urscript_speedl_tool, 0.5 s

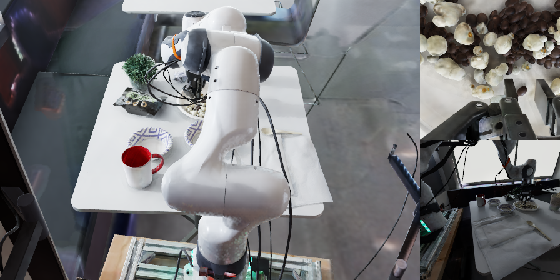R -37 1041 1288, 0 100 0, -52 0 -85, 22. Camera 1063, 1 70 71, 100 -1 0

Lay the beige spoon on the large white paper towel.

speedl(in_tool([0.059, -0.003, -0.078, 0.01, -0.01, 0.44]), a=5)
rq_move(189)
